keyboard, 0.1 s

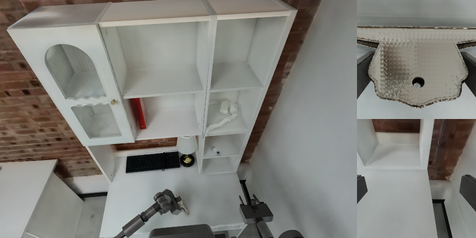R 382 1154 454, -8 37 92, 100 0 9, 80. L -43 1339 484, 35 92 19, 48 0 -88, 65. Camera 1379, -2 71 70, 100 3 0

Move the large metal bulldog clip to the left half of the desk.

L> a10 r20 w2 x41
